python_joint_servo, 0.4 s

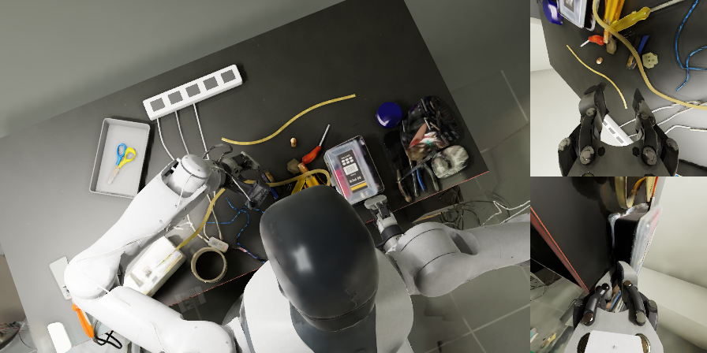R joints -111 -21 30 -123 -151 31 66, 194 -276 17, 89 -3 -46, 46 -1 89, 0. L joints 3 -51 11 -100 99 -38 12, 382 11 115, 3 -59 -80, -43 72 -55, 42. Camera 48 104 1800, 18 -7 -98, -39 -92 0
right.servo_j([-1.946, -0.360, 0.521, -2.145, -2.636, 0.547, 1.151])
right.gripper.move(0.000)
left.servo_j([0.061, -0.889, 0.187, -1.743, 1.732, -0.669, 0.201])
left.gripper.move(0.042)

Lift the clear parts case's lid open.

right.servo_j([-1.944, -0.364, 0.521, -2.139, -2.632, 0.543, 1.148])
left.servo_j([0.114, -1.082, 0.236, -1.729, 1.929, -0.489, 0.238])
left.gripper.move(0.045)
